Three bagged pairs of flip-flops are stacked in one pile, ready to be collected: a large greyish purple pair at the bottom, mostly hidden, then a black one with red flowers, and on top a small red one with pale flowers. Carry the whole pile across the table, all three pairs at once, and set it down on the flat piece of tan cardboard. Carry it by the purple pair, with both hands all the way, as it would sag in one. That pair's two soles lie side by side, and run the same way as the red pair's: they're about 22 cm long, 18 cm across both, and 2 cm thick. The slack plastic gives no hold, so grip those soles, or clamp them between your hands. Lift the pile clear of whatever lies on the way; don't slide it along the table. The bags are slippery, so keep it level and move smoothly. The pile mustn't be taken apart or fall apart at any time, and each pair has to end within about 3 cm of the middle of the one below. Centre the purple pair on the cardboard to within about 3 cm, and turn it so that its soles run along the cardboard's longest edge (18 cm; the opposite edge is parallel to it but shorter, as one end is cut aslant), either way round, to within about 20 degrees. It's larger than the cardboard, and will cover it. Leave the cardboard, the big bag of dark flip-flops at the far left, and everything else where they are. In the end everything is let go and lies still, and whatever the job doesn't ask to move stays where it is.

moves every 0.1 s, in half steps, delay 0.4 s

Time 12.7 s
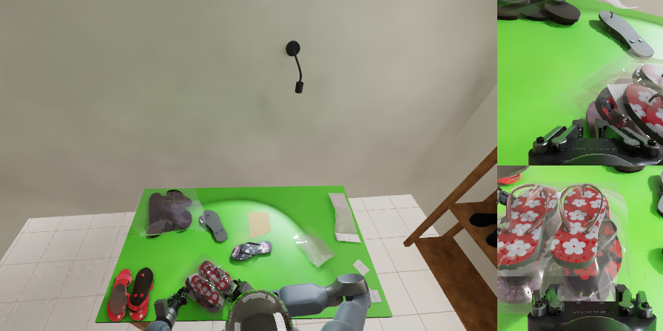C545 R467820354440569541557501582066e601750325 L418816353510564576598479505017e395741210

R485478507 L494500500
R485476507 L494500500
R487476507 L494500500
R487478507 L494500500
R487478507 L496500500
R487478509 L496502500
R487478509
R487478509
R487478509
R487478509
R487480507
R490482505
R494488504
R494490504
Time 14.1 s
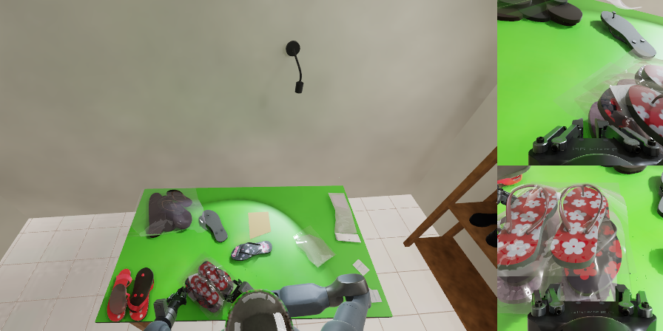C545 R467819354440568541557501582066e601750325 L417816353509564576598479505017e395741210

R496492504
R496492504
R496492504
R496492504
R496492504
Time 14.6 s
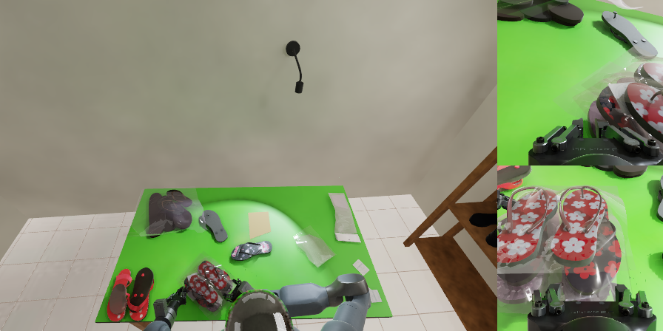C545 R466818354439568541557501582066e601750325 L417816353509564576598480506017e395741210

R496492504
R496494502
R498496500
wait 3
R498500500 L493496491500498496500
R498502500 L483494483501496492500
R500508500498500504490 L484494473499490482500
R502514500496500506490 L488496465500484476500
R508520503496500504490 L498498466500482472500
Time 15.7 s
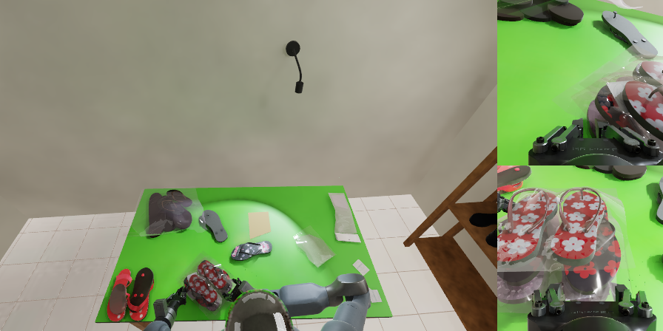C545 R466817354439567542557501582066e601750325 L416816352509564576598479505017e395741209

R508522501496500504490 L504496470500480468500
R510524501 L506492478500480468500
R510524499496502500490 L508494478500480468500
R508520497496500500490 L509494483500478466509
R506518496 L509496483500478468509
